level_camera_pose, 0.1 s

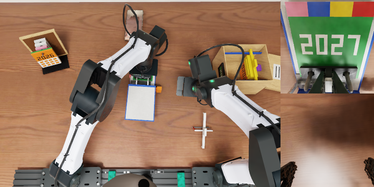R 199 818 319, 1 92 39, 100 2 -7, 93. L 10 851 381, -2 100 1, 100 2 -7, 7. Camera 883, 0 94 34, 100 0 0
R550704330501592539600502493093 L503713345498600501600502493007

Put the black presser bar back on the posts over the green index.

L502713345497600501600503493017
